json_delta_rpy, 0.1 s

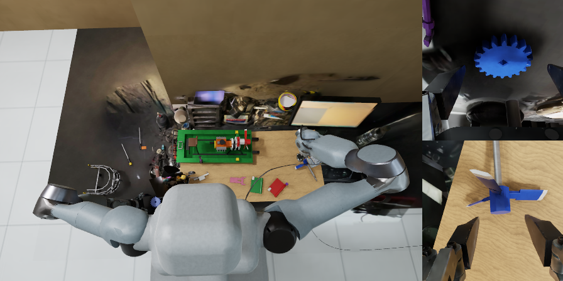R 314 -537 245, -6 -31 -95, -42 87 -26, 49. L 113 350 33, 12 -48 -87, 97 25 -1, 82. Camera 60 -28 1460, 29 0 -96, -3 -100 -1

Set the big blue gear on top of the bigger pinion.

{"right": {"grip": 0.50}, "left": {"position": {"x": 0.6, "y": -3.5, "z": -4.9}, "rotation": {"roll": -0.1, "pitch": 0.0, "yaw": -0.1}, "grip": 0.82}}
